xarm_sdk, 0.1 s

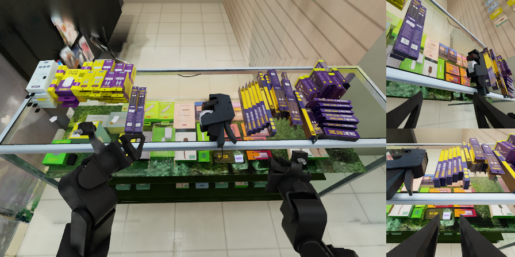R 673 -235 65, 93 0 -37, 0 -100 0, 27. L 697 172 121, 82 -37 -43, 0 -76 65, 66. Base. Camera 422 11 567, 59 -1 -81, 0 -100 1
right.set_servo_cartesian([672.7, -234.8, 64.5, -179.6, -68.1, -0.2])
right.set_gripper_position(229)
left.set_servo_cartesian([696.6, 172.0, 120.5, 123.8, -38.9, 43.1])
left.set_gripper_position(562)
base.move(0.0, 0.0, 0.0)

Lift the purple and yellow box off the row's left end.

right.set_servo_cartesian([672.6, -234.8, 64.6, -179.6, -68.2, -0.2])
right.set_gripper_position(230)
left.set_servo_cartesian([696.5, 171.9, 120.4, 123.8, -38.9, 43.2])
left.set_gripper_position(560)
base.move(9.0, 3.7, 0.1)
